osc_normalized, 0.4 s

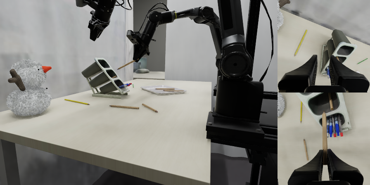R 405 -15 193, 26 41 -87, -4 -90 -44, 8. L 490 187 281, 62 -29 -73, 13 -88 46, 24. Camera 43 771 181, 40 -90 -18, -91 -40 0

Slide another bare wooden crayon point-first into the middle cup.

[0.008, 0.078, -0.011, 0.010, 0.032, -0.072, 1.00, 0.000, 0.000, 0.000, 0.000, 0.000, 0.000, 0.53]
